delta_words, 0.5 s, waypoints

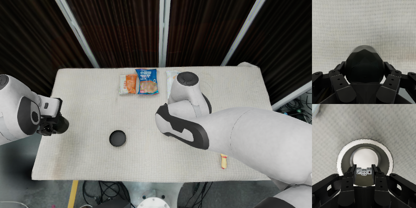R 88 805 273, -5 99 -9, 77 -2 -63, 29. L -423 737 238, -1 100 -1, -1 -1 -100, 68. Camera 882, 1 91 41, 100 -1 0

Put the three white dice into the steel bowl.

R right 4 up 4 tipaway 1 tipright 1 close 29 L tipaway 0 close 40
